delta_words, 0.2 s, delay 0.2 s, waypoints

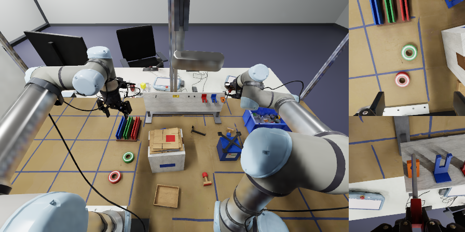R 353 579 774, -3 77 64, -99 -10 7, 15. L -278 542 496, -5 100 -7, 99 4 -14, 87. Camera 926, 0 73 68, 100 0 0

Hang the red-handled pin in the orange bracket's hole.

R left 15 up 13 away 23 tipaway 5 ccw 4 tipright 6 close 15
